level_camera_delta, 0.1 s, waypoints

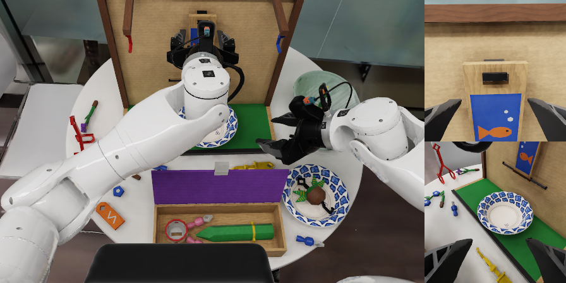R 164 638 439, -62 60 50, 59 -6 80, 55. L 9 538 636, -6 18 98, 100 1 6, 70. Camera 847, 5 84 54, 100 -6 0

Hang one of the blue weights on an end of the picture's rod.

R468507518499494498495 L502496477500501499501
